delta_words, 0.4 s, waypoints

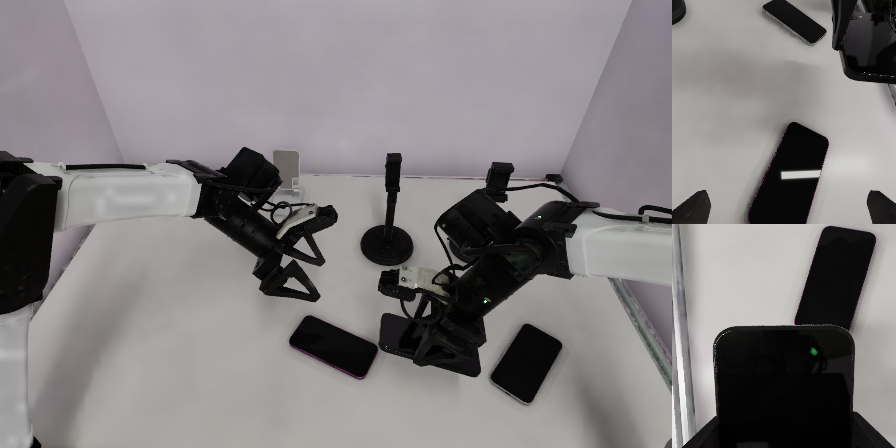R 127 545 367, -52 85 -4, 17 15 98, 72. L -31 536 477, 77 62 -19, -6 -22 -97, 93. Camera 676, 0 67 75, 100 -1 0

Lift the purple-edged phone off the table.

R right 22 down 10 near 17 tipaway 7 ccw 9 tipright 13 close 22 L left 16 down 67 near 18 tipaway 17 cw 24 tipleft 24 open 1
